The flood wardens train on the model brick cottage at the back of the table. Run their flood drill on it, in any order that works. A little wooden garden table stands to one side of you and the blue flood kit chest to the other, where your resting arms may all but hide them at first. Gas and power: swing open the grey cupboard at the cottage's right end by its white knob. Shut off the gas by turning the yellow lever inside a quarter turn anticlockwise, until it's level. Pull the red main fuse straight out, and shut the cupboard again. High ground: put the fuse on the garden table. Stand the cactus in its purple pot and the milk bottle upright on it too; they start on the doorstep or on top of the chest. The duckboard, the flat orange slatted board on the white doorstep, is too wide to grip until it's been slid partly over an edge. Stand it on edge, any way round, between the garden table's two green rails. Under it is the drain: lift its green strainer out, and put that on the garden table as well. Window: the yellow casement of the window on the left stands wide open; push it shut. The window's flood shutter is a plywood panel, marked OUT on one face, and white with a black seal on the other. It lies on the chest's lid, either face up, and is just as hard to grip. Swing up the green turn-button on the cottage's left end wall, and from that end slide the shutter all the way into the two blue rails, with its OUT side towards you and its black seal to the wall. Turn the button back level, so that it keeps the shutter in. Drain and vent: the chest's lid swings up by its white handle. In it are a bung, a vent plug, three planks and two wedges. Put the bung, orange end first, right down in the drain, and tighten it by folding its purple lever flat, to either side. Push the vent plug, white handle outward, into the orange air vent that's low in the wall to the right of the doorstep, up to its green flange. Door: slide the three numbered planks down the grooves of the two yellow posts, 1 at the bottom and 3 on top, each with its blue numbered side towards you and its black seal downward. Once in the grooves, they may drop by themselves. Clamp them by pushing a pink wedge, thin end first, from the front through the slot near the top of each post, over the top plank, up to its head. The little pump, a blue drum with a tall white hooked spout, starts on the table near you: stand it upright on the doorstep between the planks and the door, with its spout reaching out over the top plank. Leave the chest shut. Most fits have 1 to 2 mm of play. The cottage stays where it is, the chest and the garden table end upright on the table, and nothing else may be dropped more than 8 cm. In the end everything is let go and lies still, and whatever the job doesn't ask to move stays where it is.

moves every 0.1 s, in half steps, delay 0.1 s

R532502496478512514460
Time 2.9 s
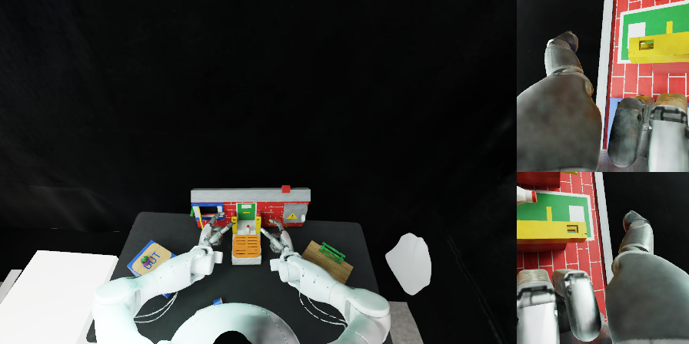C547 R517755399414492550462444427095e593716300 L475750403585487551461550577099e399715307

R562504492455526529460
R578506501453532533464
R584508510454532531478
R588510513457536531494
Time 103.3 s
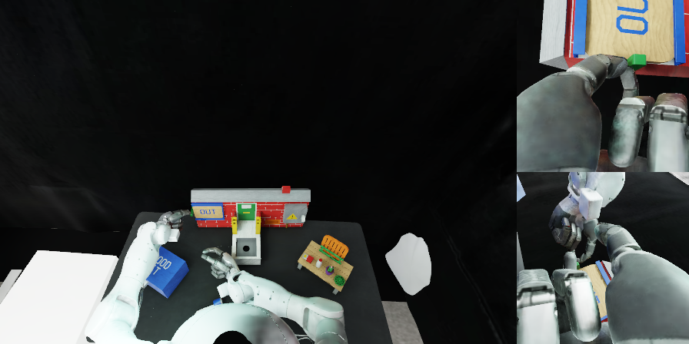C547 R453760369405474515508429430036e562736302 L429756419584518551458581540000e397725297

hold
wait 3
L477486484502496494538
L454472468502492490538
L447476433503482485521
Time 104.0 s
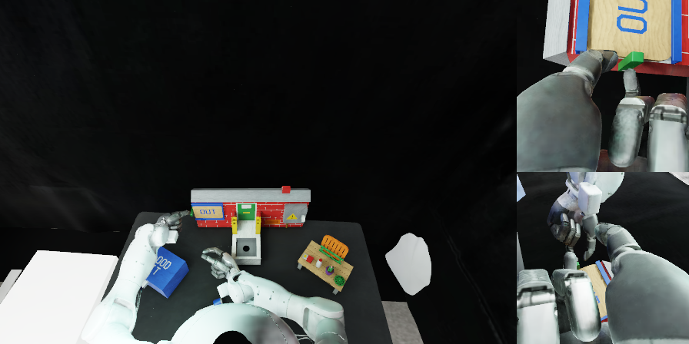C547 R453760369405474515508429430036e562736302 L425753415583514554461583540034e393724290

L452482405507476480500e427488388
L451488395506478492500e424464388
L451486395504480505500
L454488395504484515500
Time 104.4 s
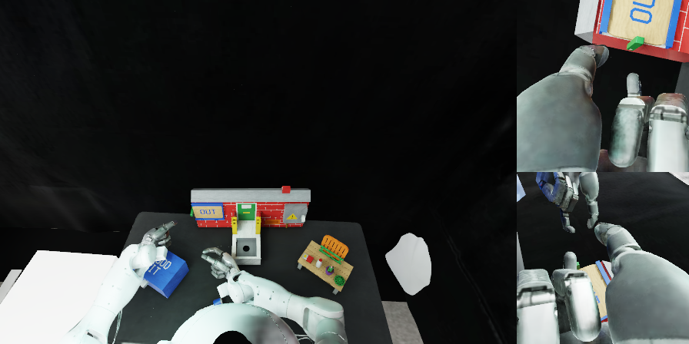C547 R453760369405474515508429430036e562736302 L415748393573505568460584537036e380718269

L456492396506486523500
L456498396508488530500
L457504394508492537500
L457518397509494543500
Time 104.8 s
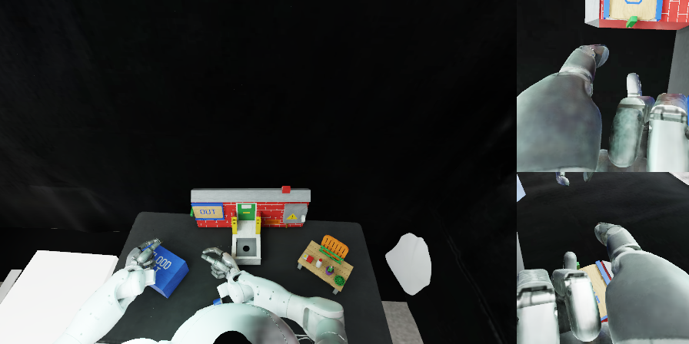C547 R453760369405474515508429430036e562736302 L405746371565515575439570538036e372704249

L455530397513496548500
L452548405514498549500
L452560415514500549500
L454572426516504548500
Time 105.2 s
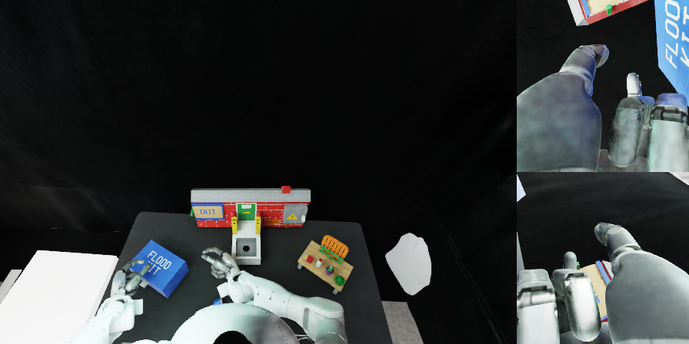C547 R453760369405474515508429430036e562736302 L395756350555530578418537543036e374700235

L456582437514506546500
L458588451512506545500
L460594460512508542500e538574485
L478550480507504522500e531552483
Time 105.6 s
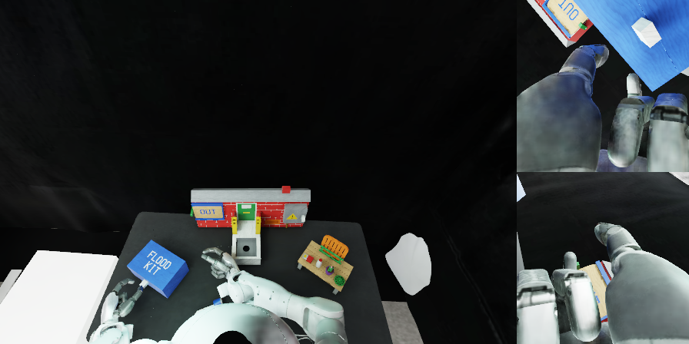C547 R453760369405474515508429430036e562736302 L385776338547540579414501551036e378705231

L497508498
hold
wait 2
L512510518
L525520537
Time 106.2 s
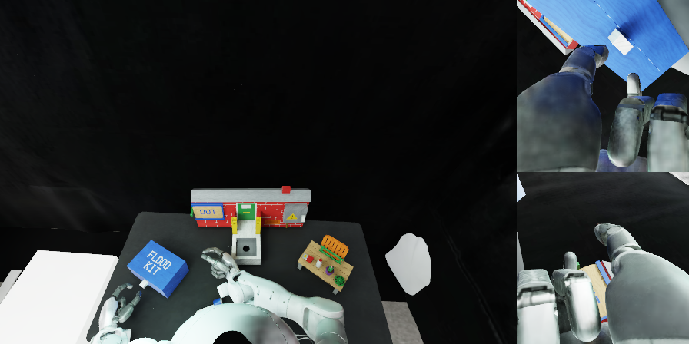C547 R453760369405474515508429430036e562736302 L386778339546540579413501550036e381712231

L522518538
L519514533e521540508
L509506519e519528497
L499500504
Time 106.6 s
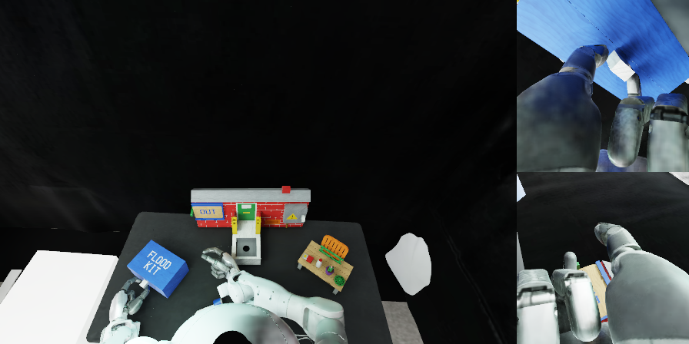C547 R453760369405474515508429430036e562736302 L390781345546540579413500550036e383718234

L500500500
hold
L500500500499500502476
L500500500499500502476
